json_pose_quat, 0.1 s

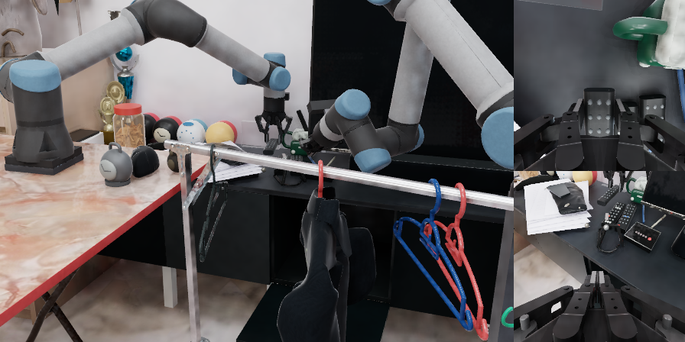R 288 -48 739, 64 45 -62, 57 -82 0, 1. L 727 173 640, 0 0 -100, 11 -99 0, 34. Camera -1286 -336 1213, 91 26 -32, 27 -96 0
{"right": {"position": [0.288, -0.048, 0.739], "rotation": [0.131, -0.858, -0.271, -0.417], "gripper": 0.001}, "left": {"position": [0.727, 0.173, 0.640], "rotation": [0.002, -0.999, -0.054, 0.002], "gripper": 0.034}}

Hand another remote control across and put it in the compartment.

{"right": {"position": [0.289, -0.048, 0.739], "gripper": 0.000}, "left": {"position": [0.727, 0.172, 0.661], "rotation": [0.001, -0.999, -0.053, 0.001], "gripper": 0.000}}
